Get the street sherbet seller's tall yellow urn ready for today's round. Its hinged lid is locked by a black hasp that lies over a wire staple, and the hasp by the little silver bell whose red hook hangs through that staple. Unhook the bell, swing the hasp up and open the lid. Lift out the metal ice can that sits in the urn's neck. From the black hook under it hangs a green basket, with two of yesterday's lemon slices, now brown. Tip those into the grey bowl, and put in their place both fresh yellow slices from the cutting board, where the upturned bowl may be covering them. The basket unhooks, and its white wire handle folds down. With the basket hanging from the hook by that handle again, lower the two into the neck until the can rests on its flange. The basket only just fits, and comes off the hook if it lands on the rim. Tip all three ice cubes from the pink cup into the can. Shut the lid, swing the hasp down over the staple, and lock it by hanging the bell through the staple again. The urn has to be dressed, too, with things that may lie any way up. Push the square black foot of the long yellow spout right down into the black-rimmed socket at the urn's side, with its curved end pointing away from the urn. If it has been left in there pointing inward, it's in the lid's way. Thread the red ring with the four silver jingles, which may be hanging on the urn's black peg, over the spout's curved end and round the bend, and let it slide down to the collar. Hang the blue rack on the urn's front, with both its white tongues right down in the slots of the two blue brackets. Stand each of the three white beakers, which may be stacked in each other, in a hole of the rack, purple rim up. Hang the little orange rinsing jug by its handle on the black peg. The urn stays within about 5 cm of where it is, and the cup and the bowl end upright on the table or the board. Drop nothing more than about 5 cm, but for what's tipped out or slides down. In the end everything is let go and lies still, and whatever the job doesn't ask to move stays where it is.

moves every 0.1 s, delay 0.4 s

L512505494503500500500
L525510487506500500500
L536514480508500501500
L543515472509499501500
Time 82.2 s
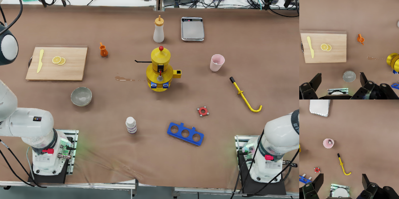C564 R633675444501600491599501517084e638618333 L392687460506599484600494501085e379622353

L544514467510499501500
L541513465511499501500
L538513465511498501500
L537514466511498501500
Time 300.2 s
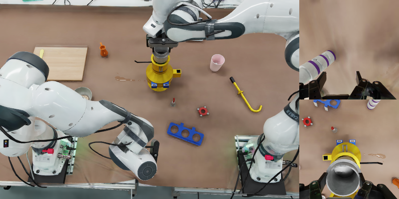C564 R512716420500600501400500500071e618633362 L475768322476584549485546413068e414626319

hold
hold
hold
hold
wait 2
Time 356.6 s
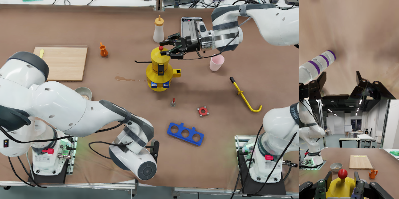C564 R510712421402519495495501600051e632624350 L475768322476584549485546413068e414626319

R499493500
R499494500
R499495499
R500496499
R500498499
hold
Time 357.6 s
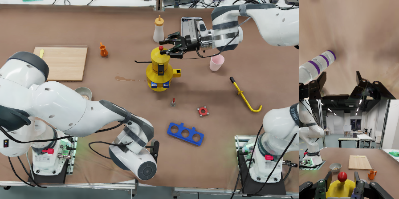C564 R510710421402520496495499600051e631623348 L475768322476584549485546413068e414626319

R534493502 L524482517498486495500
R541494508 L528479521498484495500
R544496512 L529479520498483495500
R541498513499498498500 L527481518498484495500
R541499518498498498500 L528482518499483495500
R540501521498497498500 L528482518499483495500
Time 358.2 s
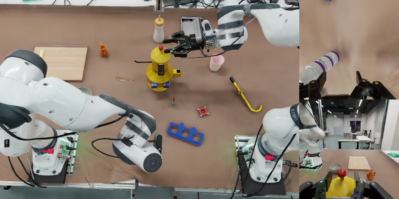C564 R516709423402517496496499600051e631622346 L479765326474586544496545411068e413625321

R538502523498497498500 L527483517499482495500
R537501527498497499500 L529483517498482495500
R536500530498497500500 L529484518498481495500
R534501532497497500500 L529485518498482496500
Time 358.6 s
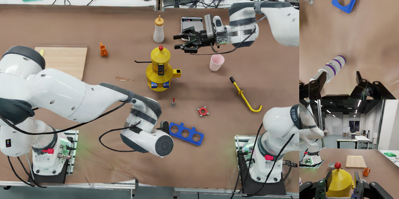C564 R528707428402518498497498600051e632621343 L487758331472588538512542410068e413625323

R534502534497497501500 L530486518499481496500
R534504536497497502500 L532488518498481496500
R534505536497497502500 L533490517498481496500
R524506527496497503500 L536490520498480496500
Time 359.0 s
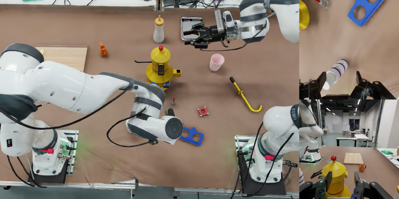C564 R540707434402520498497497600051e635621344 L494751337472591530530538412068e413625325

R513506518496497503500 L538489522498478496500
R504507510497497502500 L533493519498481497500
R500507506497496501500 L532491523498480497500
R499506504498496501500 L530490526497478496500
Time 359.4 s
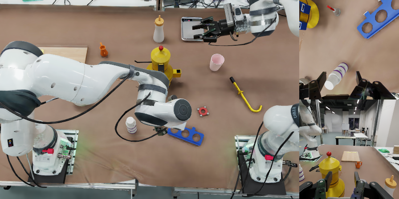C564 R551706442402521498498497600051e639622347 L502744342473593523546534418068e414626327

R499506505498496501500 L525494521498482497500
R499506505497497501500 L517494529498482497484
R499506505497497501500 L511494533498480496484
R499506505497497501500 L507497529498482497486
